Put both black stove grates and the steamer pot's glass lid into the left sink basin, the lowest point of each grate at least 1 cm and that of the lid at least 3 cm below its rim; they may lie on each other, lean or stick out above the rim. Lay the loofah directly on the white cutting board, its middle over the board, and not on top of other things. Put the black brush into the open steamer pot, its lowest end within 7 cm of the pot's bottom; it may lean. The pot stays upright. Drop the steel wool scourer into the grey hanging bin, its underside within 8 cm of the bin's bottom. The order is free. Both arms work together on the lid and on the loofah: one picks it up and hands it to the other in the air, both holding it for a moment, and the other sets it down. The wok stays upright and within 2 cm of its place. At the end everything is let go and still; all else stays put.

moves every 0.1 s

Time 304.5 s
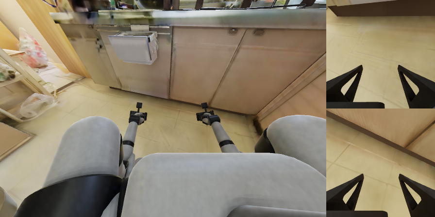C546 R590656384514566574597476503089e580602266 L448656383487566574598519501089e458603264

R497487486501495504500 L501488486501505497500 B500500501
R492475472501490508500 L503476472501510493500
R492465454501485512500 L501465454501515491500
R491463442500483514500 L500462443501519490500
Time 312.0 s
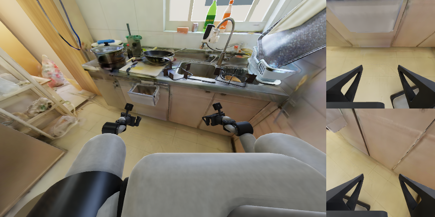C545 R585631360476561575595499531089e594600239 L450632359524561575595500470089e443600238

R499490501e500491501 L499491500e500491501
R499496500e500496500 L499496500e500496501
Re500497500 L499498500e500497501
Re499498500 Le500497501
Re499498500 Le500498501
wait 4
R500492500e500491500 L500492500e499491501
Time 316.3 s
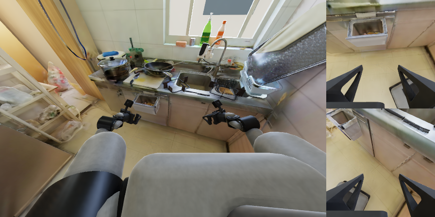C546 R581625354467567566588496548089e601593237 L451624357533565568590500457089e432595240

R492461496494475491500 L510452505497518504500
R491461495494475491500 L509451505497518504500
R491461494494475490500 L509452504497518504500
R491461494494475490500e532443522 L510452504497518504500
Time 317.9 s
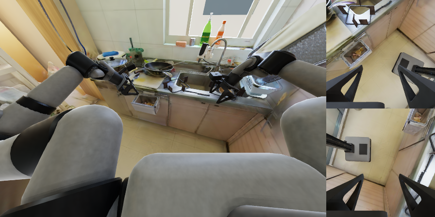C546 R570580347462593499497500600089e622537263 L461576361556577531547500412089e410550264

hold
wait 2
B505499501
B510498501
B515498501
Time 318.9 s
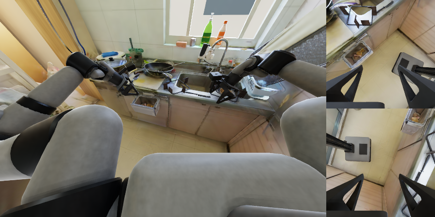C546 R569580350462593498496500600089e621537266 L459577362556577531548500412089e410551265

B519496502
B519496502
B519496502
B519496501
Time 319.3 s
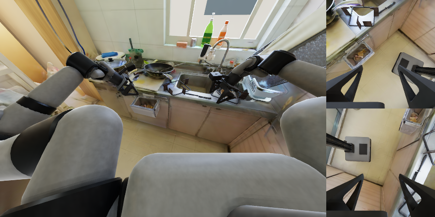C546 R572582348462593499496500600089e624539264 L463578362556577530547500412089e413553265

B519496501
B519496501
B519496502
B519496502
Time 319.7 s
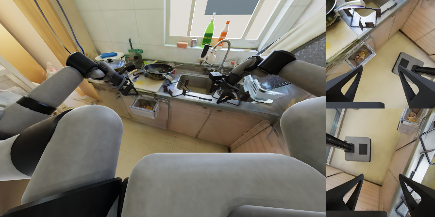C546 R570583351462593499496500600089e622540267 L461579364556577531548500412089e410553267

B519496502
B520496502
B520496501
B520496501
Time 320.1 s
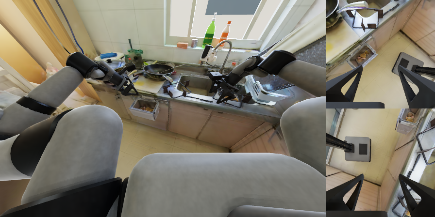C546 R569583350462593499497500600089e621540266 L460579364556577530547500412089e409554267

B519496501
B519496502
B519496502
B519496502
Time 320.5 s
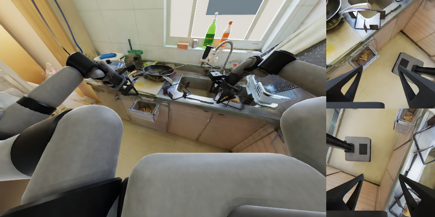C546 R571577352462593499496500600089e624534268 L462573364556577531548500412089e412548267

B519496502
B519496501
B519497501
B519497502
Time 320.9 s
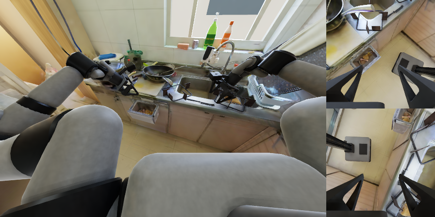C545 R572578352462593499496500600089e624535269 L463574365556577531548500412089e413548268

B519496502
B519496502
B519496501
B519496501
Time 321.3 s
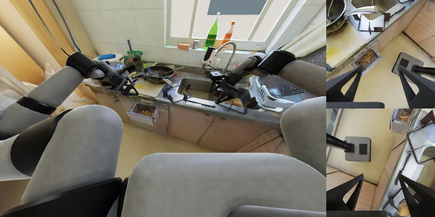C546 R569581349462593498495500600089e622538266 L459577361556577531549500413089e410552264

B519496501
B519496502
B520496502
B520496502
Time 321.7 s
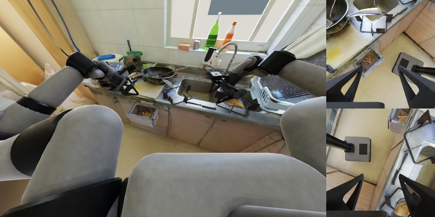C545 R569580350462593499496500600089e621537267 L459576363556577531548500412089e410550266

B520496501
B519496501
B519496501
B519496502
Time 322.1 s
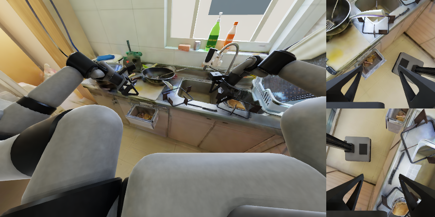C546 R570584347462593499496500600089e622541264 L461580361556577530548500412089e411555264

B519496502
B519496502
B519496502
B519496501
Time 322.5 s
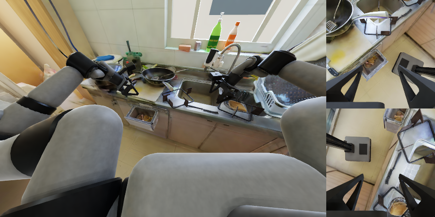C545 R567578350462593498495500600089e620535267 L458574362556577531549500413089e409549264

B519496501
B519496501
B519496502
B519496502
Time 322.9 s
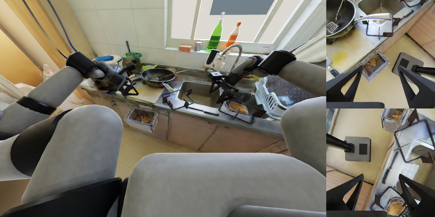C546 R570579349462593499496500600089e622536265 L460575362556577530548500412089e410550265

B519496502
B519496501
B519496501
B519496502
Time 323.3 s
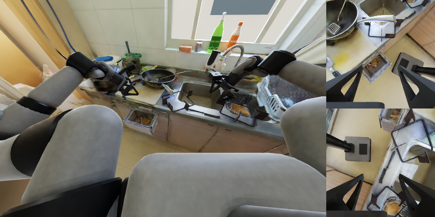C545 R570579351462593499496500600089e622537267 L461576363556577531548500412089e411550266

B519497502
B520497502
B520496501
B520496501
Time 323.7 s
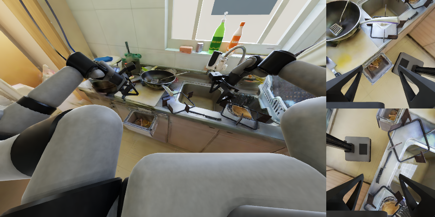C546 R574580352462593499496500600089e626537268 L464576364556577531548500412089e414551268

B519496502
B519496502
B519496502
B519496502
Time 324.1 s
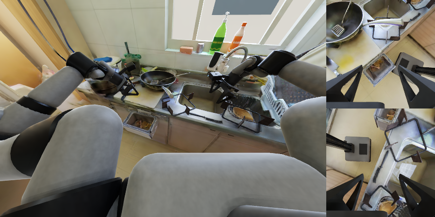C545 R568578351462593499496500600089e620535267 L459574364556577531548500412089e409548267

B519496501
B519496501
B519496501
B519496501
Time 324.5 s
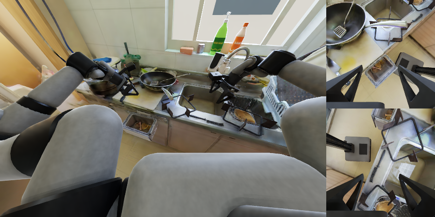C546 R569579353462593498495500600089e622536270 L460575365556577531549500413089e410550268

B519496502
B519496502
B519496502
B519496502
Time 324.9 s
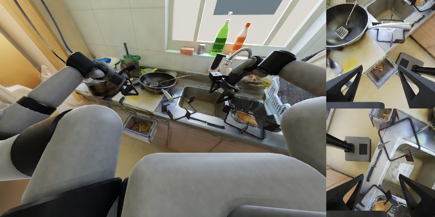C547 R570580350462593499497500600089e622537266 L461576364556577530547500412089e410551268

B519496501
B519496501
B519496501
B519496502
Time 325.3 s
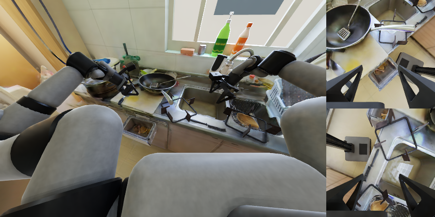C546 R571580348462593499496500600089e623537265 L462576362556577530547500412089e411551265

B519496502
B520496502
B520496502
B520496502
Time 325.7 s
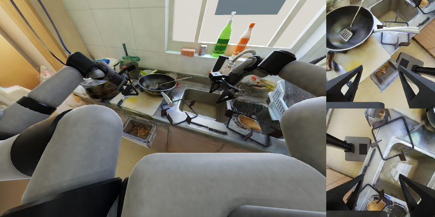C546 R568579349462593499496500600089e621537265 L459576361556577531548500412089e409550265

B519496501
B519496501
B519496501
B519496502
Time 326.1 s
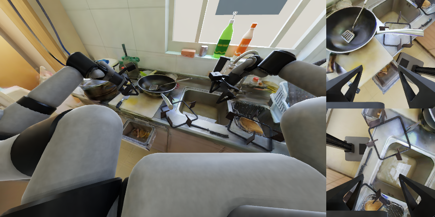C546 R569582349462593498495500600089e622539266 L460578361556577531549500413089e411552264

B519496502
B519496502
B514497501
B509498500
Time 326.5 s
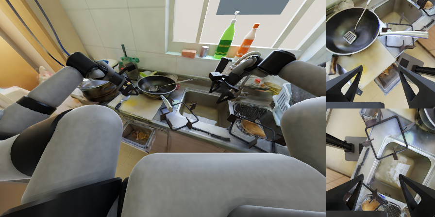C547 R565583350462593499496500600089e618540266 L456579363556577531548500412089e406554265

B505499500
hold
hold
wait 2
R490508494499496500500
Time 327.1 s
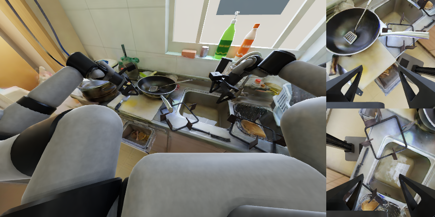C547 R565583350463593498495500600089e618540266 L456579362556577531548500412089e406554265

R480516488499492500500
R467526481500486501500
R461533478500484501500e497509505
R458536476500484501500e495511507
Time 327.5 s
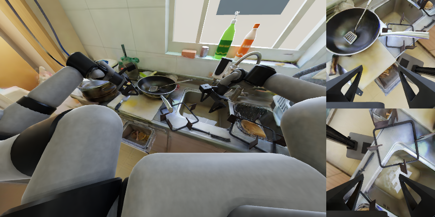C547 R553596341464592489477503597089e617545268 L456579362556577531548500412089e406554265

R459530479501484501500
R465519487503486501500
R470520485500489501500e493509510
R483511490499494501500e496499506
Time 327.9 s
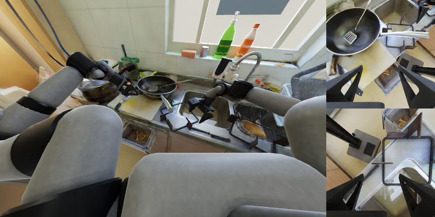C547 R540607333465592482460503591089e615551270 L456579362556577531548500412089e406554265

R495498502
R501493509503500500500
R499497502
R499499501
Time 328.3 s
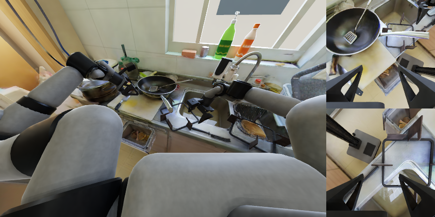C547 R539606333465592483459501591089e614551271 L456579362556577531548500412089e406554265

R499498501
R499498501
R499498501
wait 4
R497507501501501499500
R493515501
R489525496
R487531493e494508504
